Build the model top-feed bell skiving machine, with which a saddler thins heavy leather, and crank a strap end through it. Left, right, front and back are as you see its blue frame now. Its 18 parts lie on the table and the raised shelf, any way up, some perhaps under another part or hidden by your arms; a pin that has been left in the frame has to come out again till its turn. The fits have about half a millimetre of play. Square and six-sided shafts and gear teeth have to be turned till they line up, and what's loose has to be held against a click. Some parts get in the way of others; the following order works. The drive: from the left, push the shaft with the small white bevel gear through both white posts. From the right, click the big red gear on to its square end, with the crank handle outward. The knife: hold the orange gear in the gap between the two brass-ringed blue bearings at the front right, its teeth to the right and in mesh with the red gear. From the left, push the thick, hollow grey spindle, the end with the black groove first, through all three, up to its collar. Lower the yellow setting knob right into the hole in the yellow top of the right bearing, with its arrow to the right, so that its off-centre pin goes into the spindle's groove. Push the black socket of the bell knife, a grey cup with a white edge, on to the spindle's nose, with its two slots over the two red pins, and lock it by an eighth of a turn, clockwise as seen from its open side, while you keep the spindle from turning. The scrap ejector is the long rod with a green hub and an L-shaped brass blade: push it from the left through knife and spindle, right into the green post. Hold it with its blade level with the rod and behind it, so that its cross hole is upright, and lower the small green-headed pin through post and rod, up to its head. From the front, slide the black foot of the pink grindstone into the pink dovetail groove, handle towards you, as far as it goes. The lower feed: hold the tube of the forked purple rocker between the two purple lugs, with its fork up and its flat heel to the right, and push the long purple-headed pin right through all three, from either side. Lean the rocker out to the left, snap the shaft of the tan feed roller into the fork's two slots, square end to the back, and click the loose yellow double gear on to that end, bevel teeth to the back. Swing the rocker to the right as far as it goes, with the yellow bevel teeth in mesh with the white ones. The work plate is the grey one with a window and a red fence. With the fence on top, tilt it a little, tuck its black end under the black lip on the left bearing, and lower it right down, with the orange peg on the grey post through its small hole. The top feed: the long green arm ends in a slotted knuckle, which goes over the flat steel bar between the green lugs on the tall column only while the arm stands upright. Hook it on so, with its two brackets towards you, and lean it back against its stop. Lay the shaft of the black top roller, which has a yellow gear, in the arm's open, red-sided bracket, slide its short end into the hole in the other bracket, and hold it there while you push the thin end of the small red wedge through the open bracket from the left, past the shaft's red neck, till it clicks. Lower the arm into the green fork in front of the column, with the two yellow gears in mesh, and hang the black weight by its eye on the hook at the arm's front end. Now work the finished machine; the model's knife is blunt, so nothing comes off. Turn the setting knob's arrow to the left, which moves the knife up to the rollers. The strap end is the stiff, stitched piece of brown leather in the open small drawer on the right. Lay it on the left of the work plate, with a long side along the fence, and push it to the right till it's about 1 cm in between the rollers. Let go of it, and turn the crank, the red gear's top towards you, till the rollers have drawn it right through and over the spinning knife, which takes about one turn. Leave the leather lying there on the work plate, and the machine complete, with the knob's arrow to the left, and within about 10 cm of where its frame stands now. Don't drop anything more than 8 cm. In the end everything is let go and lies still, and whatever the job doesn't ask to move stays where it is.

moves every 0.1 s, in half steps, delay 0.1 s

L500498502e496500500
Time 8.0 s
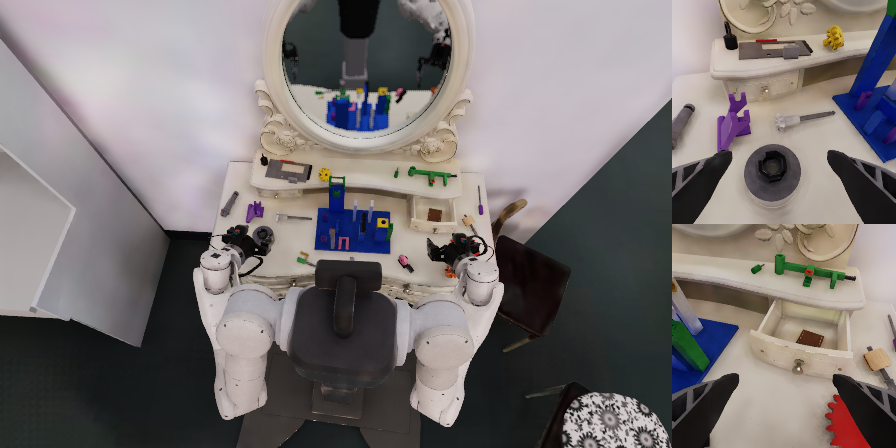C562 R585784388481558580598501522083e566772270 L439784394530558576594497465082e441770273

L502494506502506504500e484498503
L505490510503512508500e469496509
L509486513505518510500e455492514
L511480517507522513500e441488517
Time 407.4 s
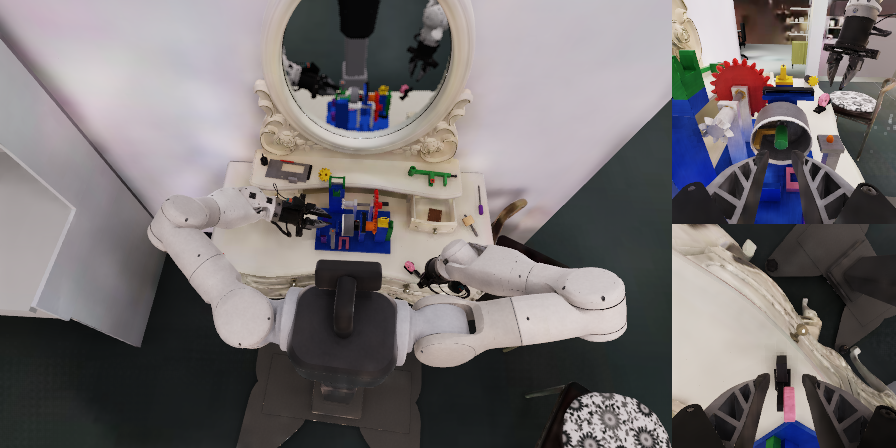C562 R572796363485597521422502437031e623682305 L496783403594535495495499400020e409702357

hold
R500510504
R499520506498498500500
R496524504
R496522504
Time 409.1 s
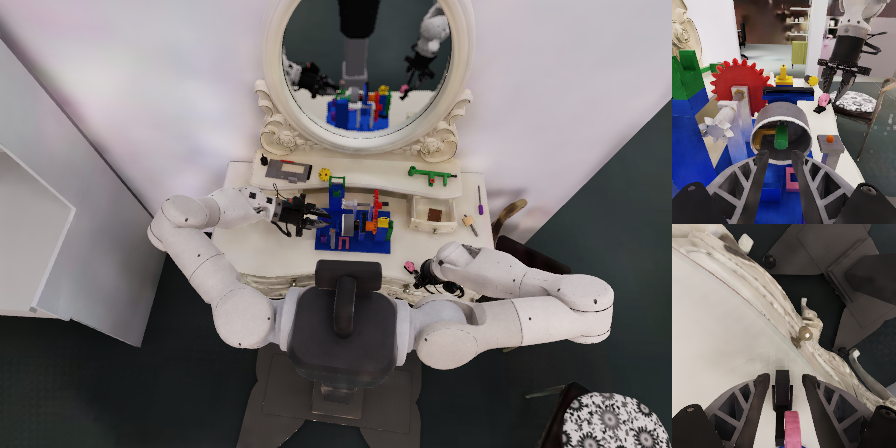C562 R570806365483597520424500435031e626697307 L496783403594535495495499400020e409702357

R500510502e497496514
R500510500
R500510502
R500510502
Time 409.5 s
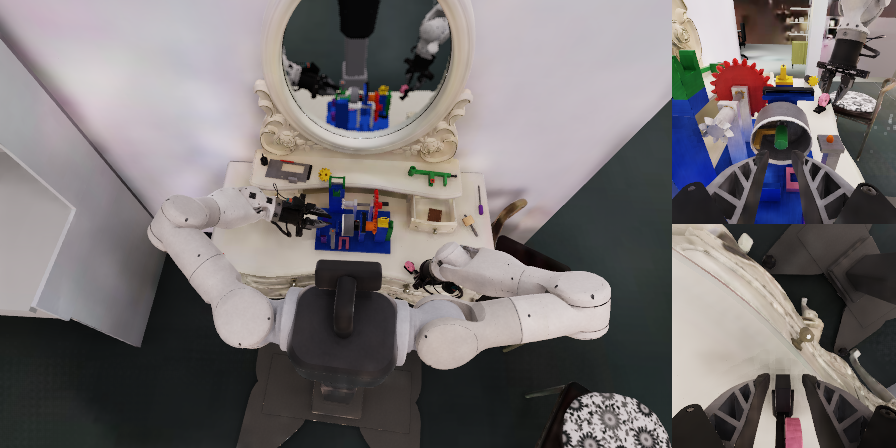C562 R570808366483597520424500435031e626697309 L496783403594535495495499400020e409702357

R500510502
R500508500
hold
hold
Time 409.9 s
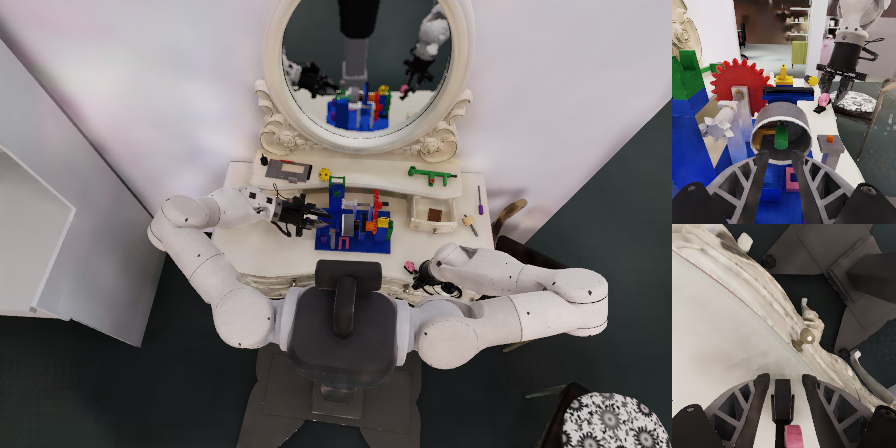C562 R570809366483597520424500435031e626697310 L496783403594535495495499400020e409702357

R502500502500500500469
R502500502500500500469
R500498500500500500483
R500500500500500500489
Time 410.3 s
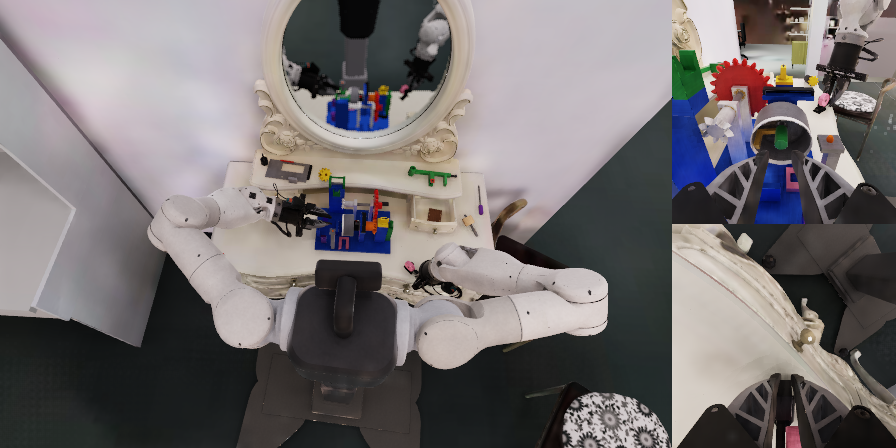C562 R570809366483597520424500435012e626697310 L496783403594535495495499400020e409702357

R500500500500500500489
R500500500500500500489
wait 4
R500472500 L474472498505502514500
R500444500 L450442498510504529500
R488452505 L460440503512502523500
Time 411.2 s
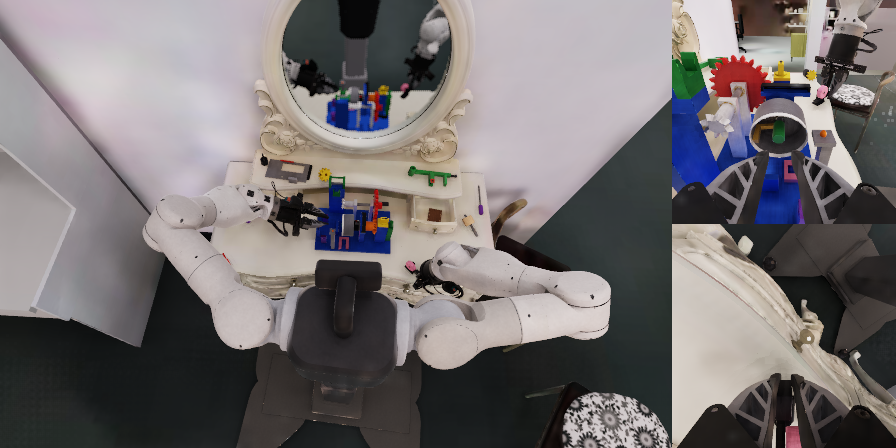C562 R570804365483597519424500435012e626696308 L490778403589545496495501400020e407698354

R482474505502504500490e496484504 L482462496507502511500
R478486502500508502490e495488516 L483482493503502510500
R480488500500506500490 L484478497503502510500
R480490500500506500490 L482478497503502512500
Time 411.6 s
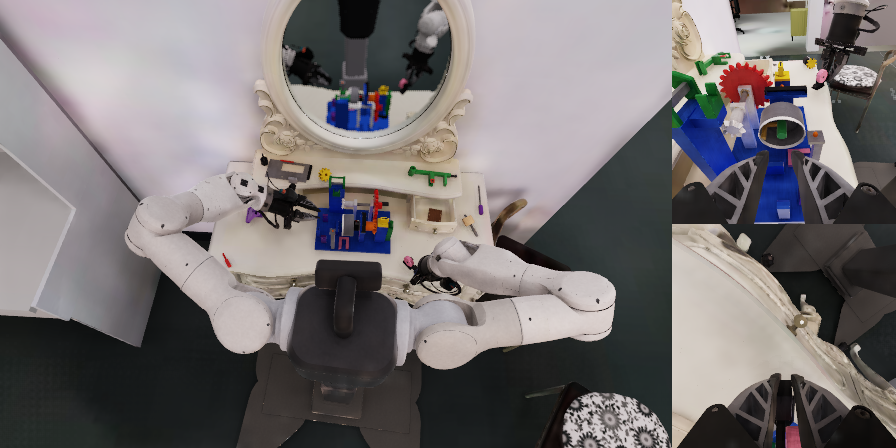C562 R567800367484596521421500439012e626694308 L487772403586551497493505400020e403690348

R478490500500506500490 L482478496505502512500
R480492500e494484523 L486482497505502508500
R476496498498506500490e489480535 L488482497503502508500
R474502500498508500490 L486482497503502510500
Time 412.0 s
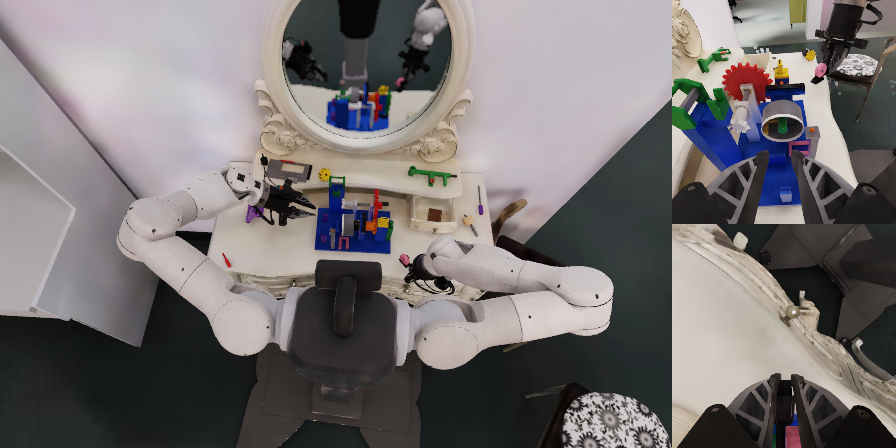C562 R563798367485596522418500443012e625693312 L483767403582558497492507401020e402686344

R468504499500508500490 L486480497505502510500
R470504498500508500490 L484482497503502510500
R468504497498508500490 L484482497503502510500
R468504499498508500490 L484480497503502510500
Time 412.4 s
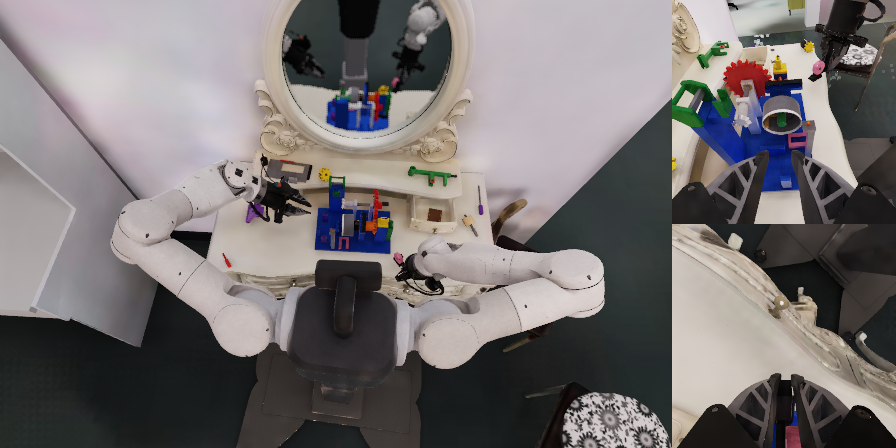C562 R558799368487596523414500448012e622691319 L480764403578563498491509401020e401683341

R468502501500508500490 L484480495503502508500
R476502500 L490486499502502506500
R476504498500506500490 L488490499503502508500
R472504498500510500490 L486488497503502510500
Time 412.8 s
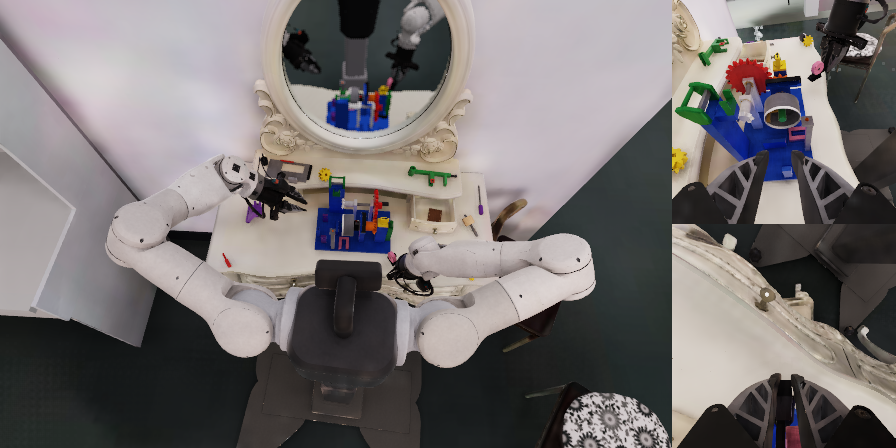C562 R552799368488596524411501455012e618690328 L477760403574567499489510401020e400680338

R468502499498508500490 L486484497505502510500
R468502499498508500490 L484486497505502510500
R470502502500508500490 L484488497503502510500
R468504501500508500490 L484486497503502510500
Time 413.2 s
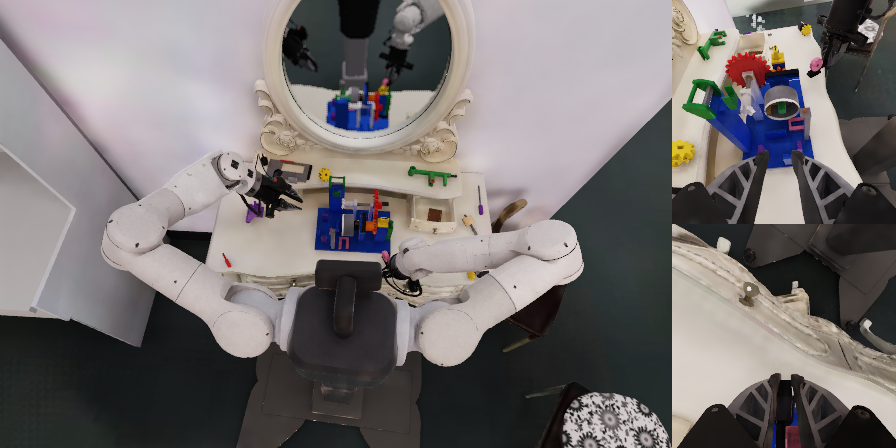C562 R546799368490596524408500461012e614690336 L473757403569572500487512402020e400678335

R468504501500508500490 L484486497503502510500
R476504500500506500490 L490490499503500508500
R478502502500506500490 L488494497503500508500
R474502502500510500490 L486496497503502510500
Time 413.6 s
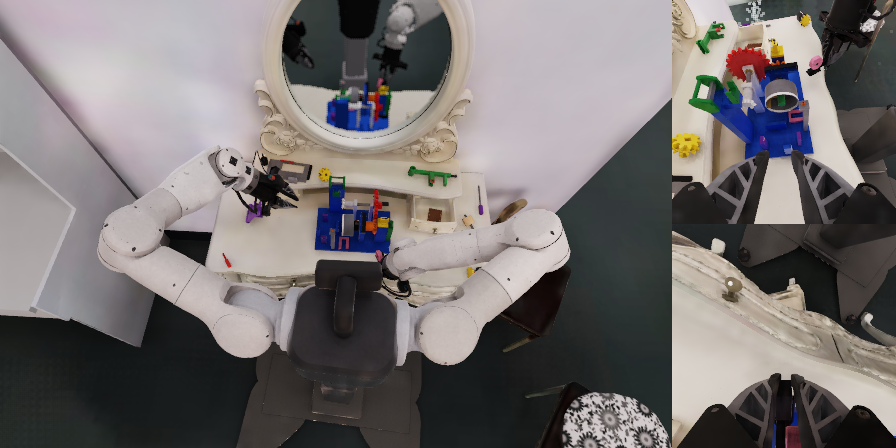C562 R541800369491596525406500466012e609691343 L470755403565576501486513402020e399676333

R468502501500510500490 L484494497505502510500
R468504501500508500490 L484494497505502510500
R468504501500508502490 L484494497503502510500
R470504500500510502490 L484494499503502510500
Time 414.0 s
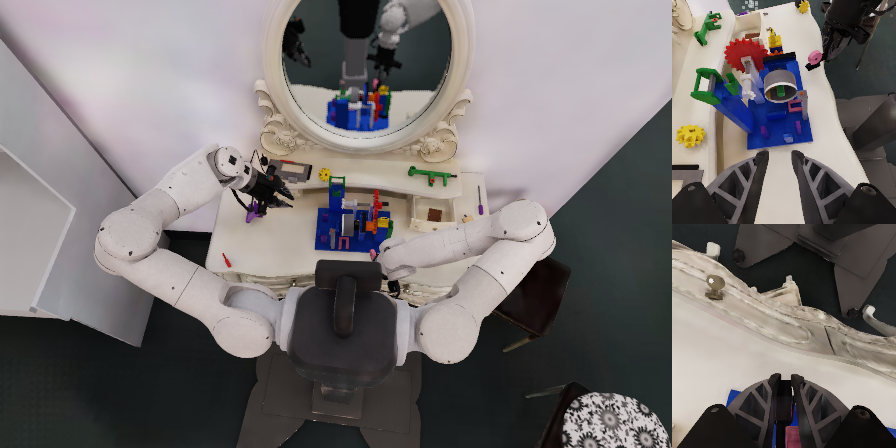C562 R535800369493596526404500473012e603692349 L467753403560580503484515402020e399675331

R470502500498510500490 L484494499503502510500
R476502502498506500490 L488496497503502508500
R474502504500506500490 L488498497503502508500
R472504502500508500490 L486500497503502510500
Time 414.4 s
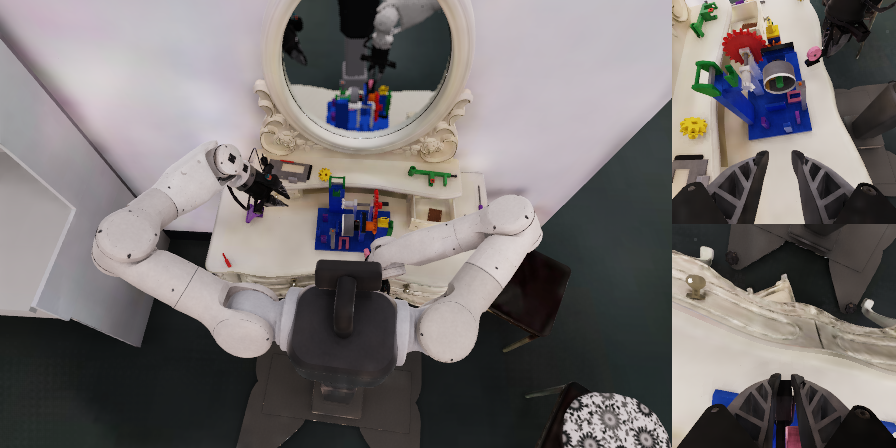C562 R530800370495596526402500479012e598694354 L464752403555583504482516403020e399673330

R468502501500508500490 L484500497503502510500
R470502500500510500490 L484500497503502510500
R468502501500510500490 L482500497503500510500
R468504501500510500490 L484500497503500510500
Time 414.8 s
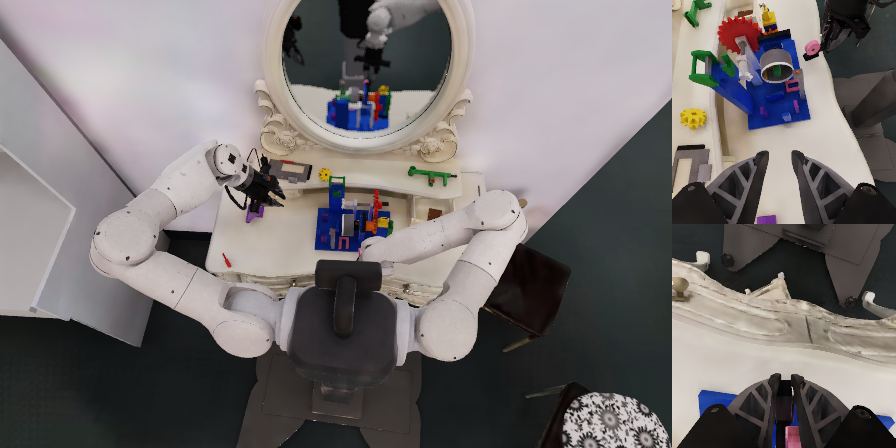C562 R524801370497596527401500486012e592697358 L460752402550587505481517403020e400672328

R468504503500510500490 L484500497505502510500
R476502500500506500490 L488500499503502508500
R476502500500506500490 L488500499503502508500
R472504502500508500490 L484502499503502510500
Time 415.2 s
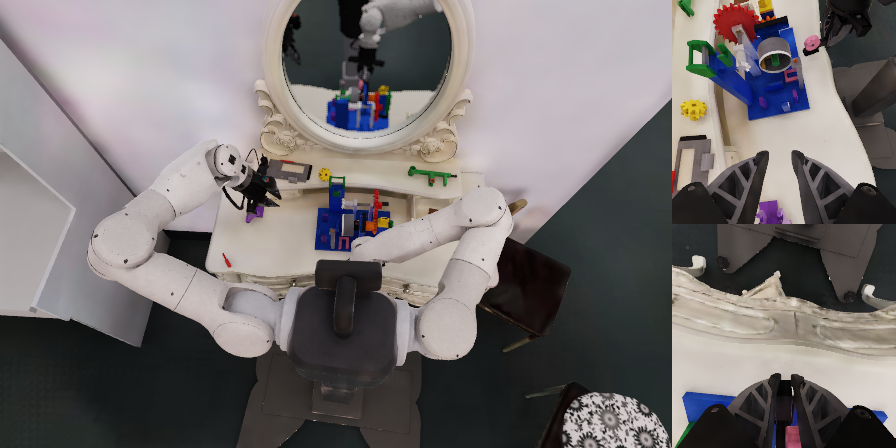C562 R519801371499596527400501492012e586699362 L457752402545589507479518404020e400671327

R468506503500510502490 L482504497503502510500
R468506503500510502490 L482504497503502512500
R470506500498510500490 L484504497503500512500
R468504501498510500490 L484504497505502510500
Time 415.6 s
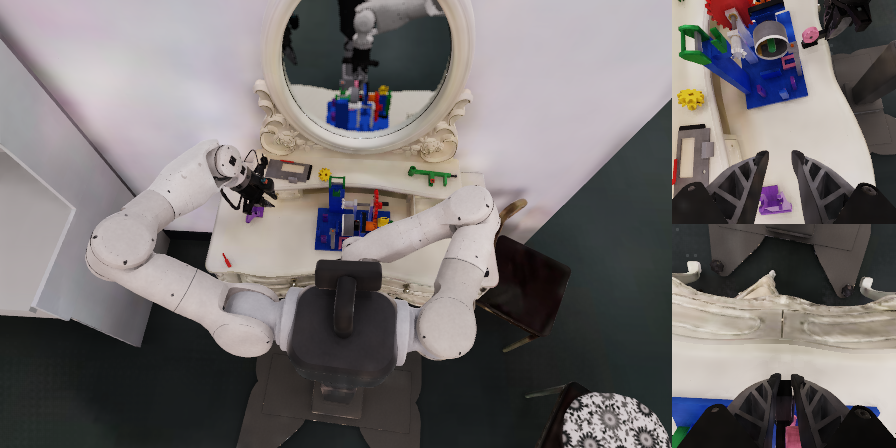C562 R513802371500596527400500499012e581702365 L454753402538592509477519405020e400669326

R468504503500510500490 L484504497505502510500
R478504502 L490502499502502506500
R490510503 L486504499503502508500
R496514504 L480506500505502512500
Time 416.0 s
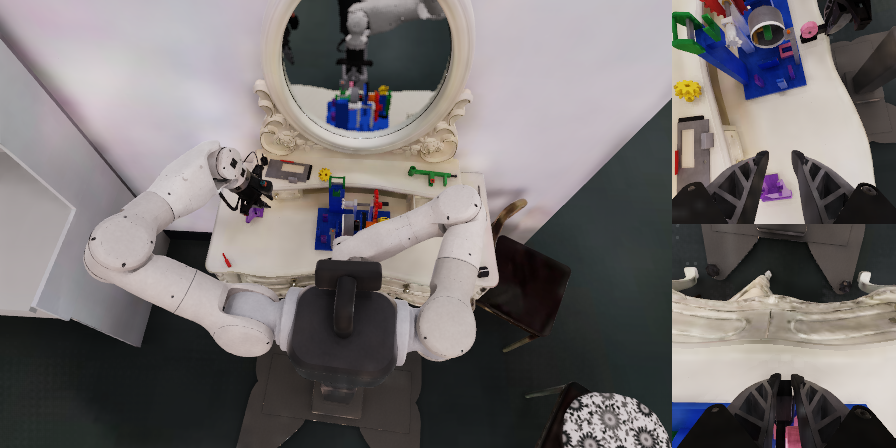C562 R509803372501596527400500504012e576704366 L450753402533594511474520405020e400668325

R494516504 L480504500505502514500
R494516502500502500490 L482504499503502512500
R496514502 L482504499503500510500
R496514502 L484504499505500510500
